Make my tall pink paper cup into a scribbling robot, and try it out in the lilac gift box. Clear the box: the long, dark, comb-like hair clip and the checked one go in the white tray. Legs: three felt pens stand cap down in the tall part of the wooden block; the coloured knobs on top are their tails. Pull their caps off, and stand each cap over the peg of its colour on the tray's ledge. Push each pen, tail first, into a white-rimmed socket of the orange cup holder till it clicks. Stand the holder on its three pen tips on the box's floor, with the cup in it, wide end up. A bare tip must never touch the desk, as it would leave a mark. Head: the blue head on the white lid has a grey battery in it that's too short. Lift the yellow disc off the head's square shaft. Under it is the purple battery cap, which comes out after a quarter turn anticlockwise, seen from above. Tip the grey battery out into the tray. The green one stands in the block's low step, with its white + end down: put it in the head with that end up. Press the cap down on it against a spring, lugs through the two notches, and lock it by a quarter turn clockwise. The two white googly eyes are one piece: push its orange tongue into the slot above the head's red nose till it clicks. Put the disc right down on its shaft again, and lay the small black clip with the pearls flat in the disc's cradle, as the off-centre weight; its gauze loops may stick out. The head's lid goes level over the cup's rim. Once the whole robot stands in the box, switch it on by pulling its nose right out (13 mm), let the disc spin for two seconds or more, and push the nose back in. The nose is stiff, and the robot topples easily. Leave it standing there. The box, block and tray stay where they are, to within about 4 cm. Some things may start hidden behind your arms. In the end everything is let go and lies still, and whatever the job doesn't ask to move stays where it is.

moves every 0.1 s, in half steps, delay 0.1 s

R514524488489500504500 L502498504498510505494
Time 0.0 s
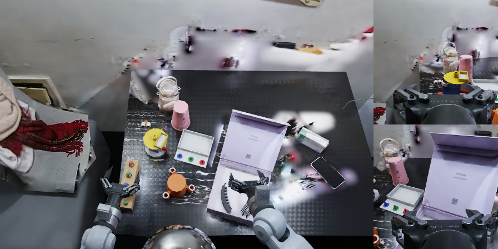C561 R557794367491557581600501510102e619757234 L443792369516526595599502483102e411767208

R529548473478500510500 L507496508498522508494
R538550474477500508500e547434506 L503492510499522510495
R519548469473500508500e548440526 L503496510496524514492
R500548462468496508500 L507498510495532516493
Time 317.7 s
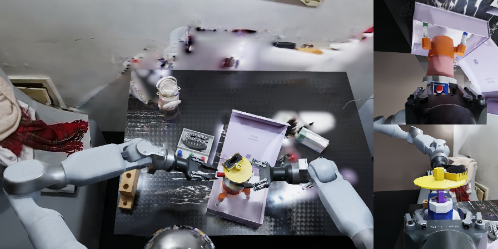C561 R545781357402521506506501600071e634733271 L531784357589544493503509600033e385720324

R497494499 L509484495
L509484495
L509484495
L509484495
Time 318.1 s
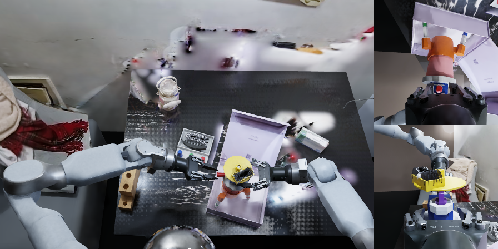C561 R544781357402521506506501600071e634733271 L531784357589544493503509600033e385720324

L509484495
L507486496
L505490497
L502494499
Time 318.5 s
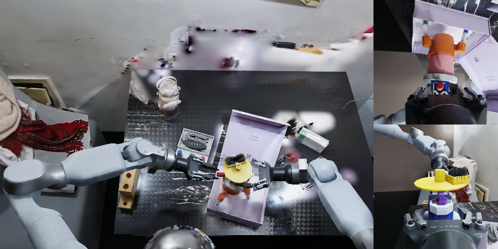C561 R544781357402521506506501600071e634733271 L531783357590543493504509600033e385720324

L502496499
L502496499
L502496499
L502496499
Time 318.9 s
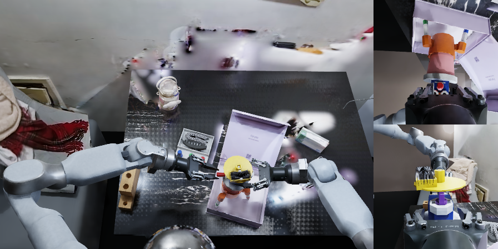C561 R544781357402521506506501600071e634733271 L531783357590543493504509600033e385720324

L502496499
hold
hold
hold
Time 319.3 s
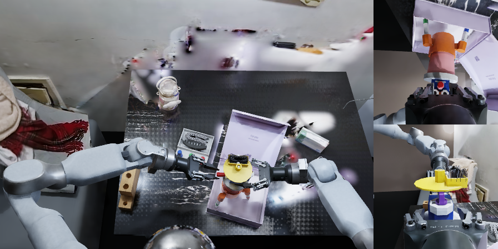C561 R544781357402521506506501600071e634733271 L532782357590543492504508600033e385720324

hold
hold
hold
hold
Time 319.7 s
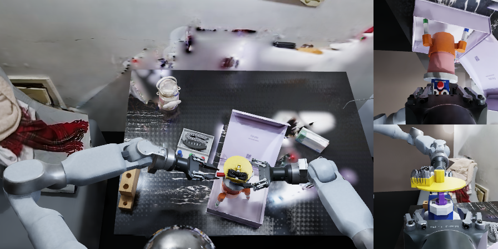C561 R544781357402521506506501600071e634733271 L532782357590543492504508600033e385720324

hold
hold
hold
hold
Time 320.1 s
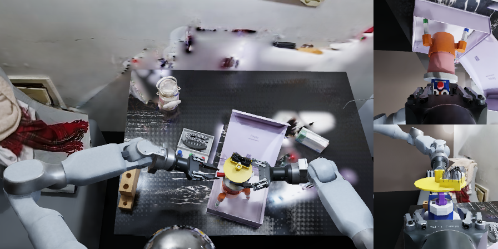C561 R544781357402521506506501600071e634733271 L532782357590543492504508600033e385720324

hold
hold
hold
hold
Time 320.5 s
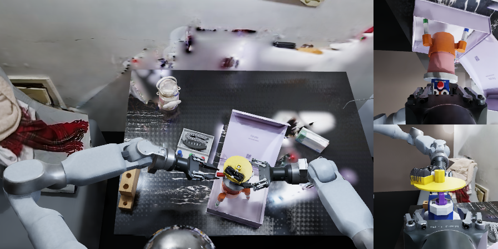C561 R544781357402521506506501600071e634733271 L532782357590543492504508600033e385720324

hold
hold
hold
hold
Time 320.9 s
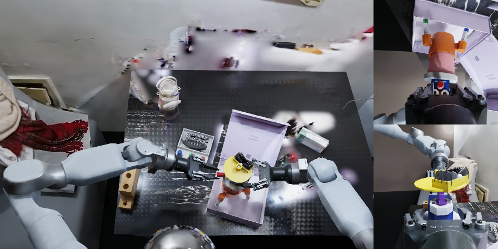C561 R544781357402521506506501600071e634733271 L532782357590543492504508600033e385720324

hold
hold
hold
hold
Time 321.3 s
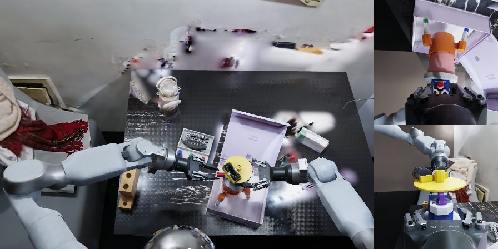C561 R544781357402521506506501600071e634733271 L532782357590543492504508600033e385720324

hold
hold
hold
hold
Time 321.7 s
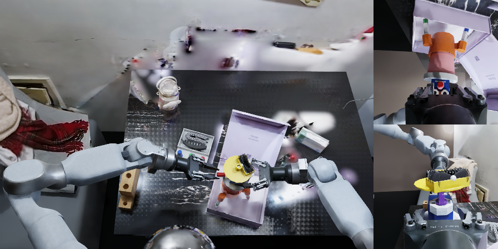C561 R544781357402521506506501600071e634733271 L532782357590543492504508600033e385720324

hold
hold
hold
hold
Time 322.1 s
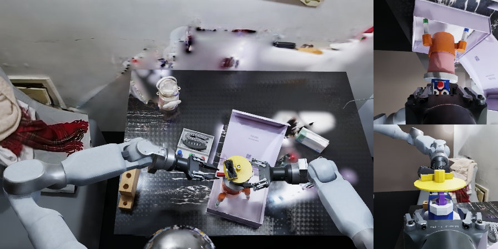C561 R544781357402521506506501600071e634733271 L532782357590543492504508600033e385720324

hold
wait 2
R500502500500500500460 L500500500500500500467
R500502500500500500460 L500500500500500500467
R500500500500500500460 L500500500500500500478
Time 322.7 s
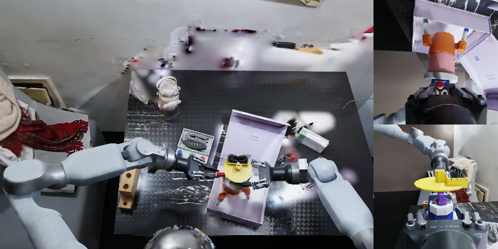C561 R544781357402521506506501600048e634733271 L532782357590543493504508600014e385720324

R500500500500500500460 L500500500500500500486
R500502500500500500460 L500500500500500500486
R500502500500500500460 L500500500500500500486
hold
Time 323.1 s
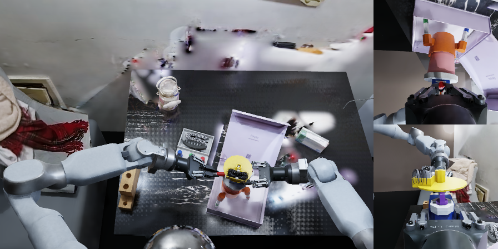C561 R544781357402521506506501600048e634733271 L532782357590543492504508600014e385720324

hold
hold
hold
hold
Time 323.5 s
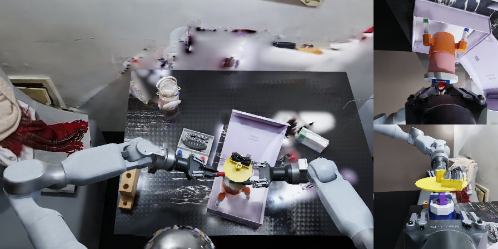C561 R544781357402521506506501600048e634733271 L532782357590543492504508600014e385720324

L507500501
L513500500
L518500499
L516500500
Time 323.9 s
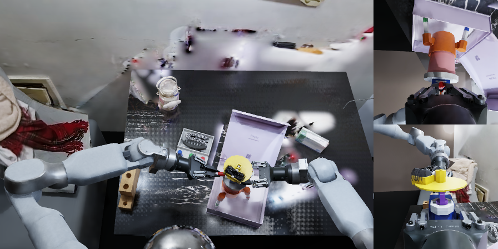C561 R544781357402521506506500600048e634733271 L533782357590543492504508600014e386721325

L512500500
L512500500
L513500500
L512500500
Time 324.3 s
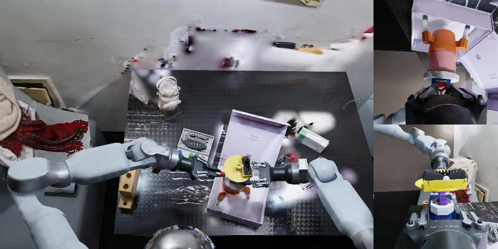C561 R545781357402521506506500600048e634733271 L535782357590543492504508600014e387721326

L509500500
R496500497 L508500498
R496500497 L507500496
R496500497 L507500496
R496500497 L503500496
R496500497 L498500496
R496500497
R496500497
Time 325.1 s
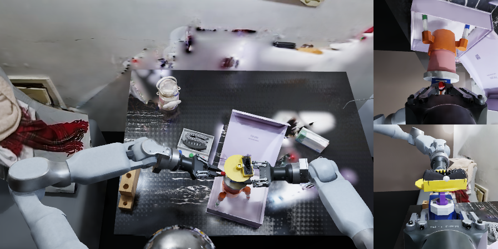C561 R545781357402521506506500600048e634733271 L535782357590543493504508600014e387721326

hold
hold
R499500498500500500528 L502500499500500500521
R499500498500500500528 L502500499500500500521
R499500498500500500524 L502500499500500500517
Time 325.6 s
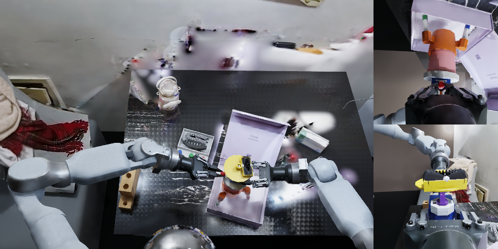C561 R544781357402520506506501600058e634733271 L535782357590543493504508600022e387721326

R502500504500500500508 L500502500500500500505
R504500503
R505500504
R507500505
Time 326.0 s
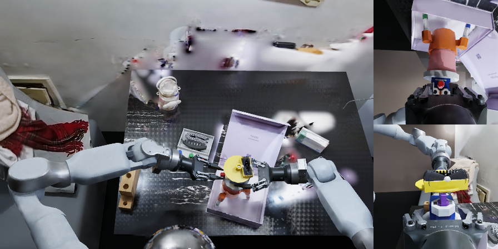C561 R544781357402520505505501600074e634733271 L536782356590542492505508600033e386720325

R536494503 L472490504
R560488501 L448478505
R570486507 L442474511
R546490509 L468482504
R536492508 L476484502
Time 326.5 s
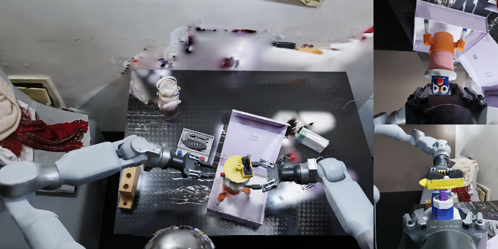C561 R552779356402520504505501600074e635731270 L527779357590543492504508600033e382718322

R537490505 L473484501
R540490506 L472484506
R533490507 L478486505
R526492506 L481488503
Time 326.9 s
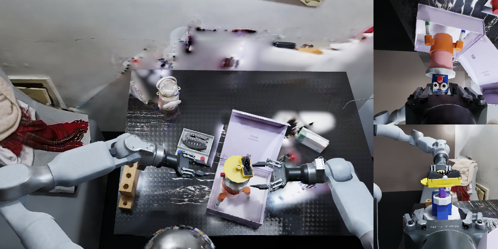C561 R558778355402520504505502600074e636730269 L522776357590543492505508600033e378716319

R524492507 L483490502
R523492505e504484500 L485492501
R523492505e505482502 L486492503
R523496504 L486490503
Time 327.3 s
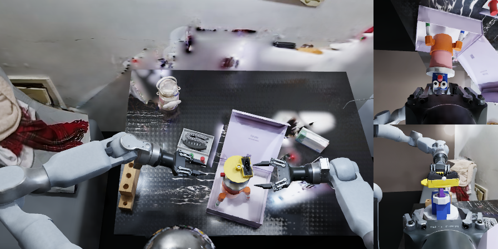C561 R561777355402520505505501600074e636728269 L519775358590543492505509600033e376715317

R519496506 L489492504
R515496506 L494494501
R509498504
R506498503
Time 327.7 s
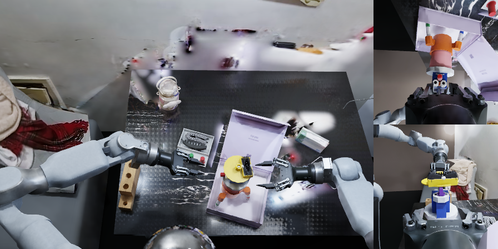C561 R563777356402520505505501600074e636727269 L518774358590543492505508600033e376715316

R506498503
R507498505
R507498505
R506498503
R504496503
R504498503
R504498503
R504498503
R504498503
R504498503
R504498503
R504498503
hold
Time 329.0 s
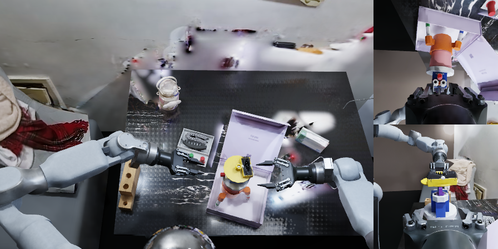C561 R564777356402520505505501600074e636727269 L517774358590543492504508600033e375715316

hold
hold
hold
hold
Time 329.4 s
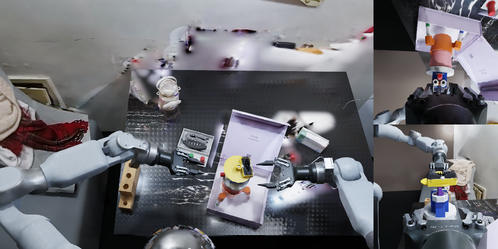C561 R564777356402520505506501600074e636727269 L517774358590543492504508600033e375715316

hold
hold
hold
hold
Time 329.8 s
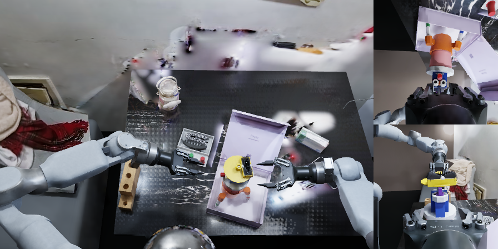C561 R564777356402520505506501600074e636727269 L517774358590543492504508600033e375715316

hold
hold
hold
hold
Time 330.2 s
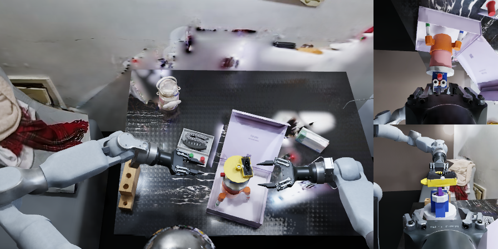C561 R564777356402520505506501600074e636727269 L517774358590543492504508600033e375715316

done
